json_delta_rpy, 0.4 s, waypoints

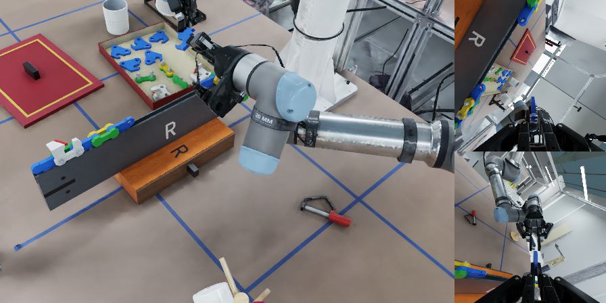R 414 -68 341, 60 77 -22, 56 -22 80, 8. L 436 1 344, -6 -98 -21, 55 -21 81, 19. Camera 936 621 904, -47 -46 -75, -75 66 7

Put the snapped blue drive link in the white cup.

{"right": {"position": {"x": 22.4, "y": -110.8, "z": -79.7}, "rotation": {"roll": -15.4, "pitch": 11.5, "yaw": -4.8}, "grip": 0.00}, "left": {"position": {"x": -0.3, "y": 9.1, "z": 2.1}, "rotation": {"roll": -0.1, "pitch": 0.0, "yaw": -0.2}}}
